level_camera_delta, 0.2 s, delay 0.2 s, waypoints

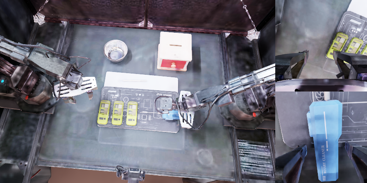R 197 835 218, -15 99 1, 7 0 100, 63. L -207 726 252, 0 100 0, 96 0 27, 51. Camera 865, 2 93 37, 100 -2 0

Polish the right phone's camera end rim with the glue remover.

R502462500500501500501 L500500500499500500499
